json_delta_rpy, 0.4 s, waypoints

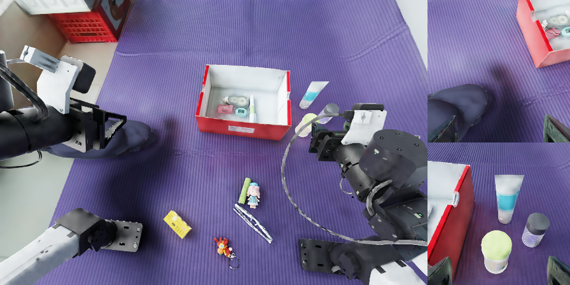R 294 -257 156, 91 2 -42, 4 -100 4, 74. L 231 236 260, 67 -21 -72, -30 -95 0, 65. Camera 56 -5 560, 40 7 -92, 9 -100 -4

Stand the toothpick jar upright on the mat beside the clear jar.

{"done": true}
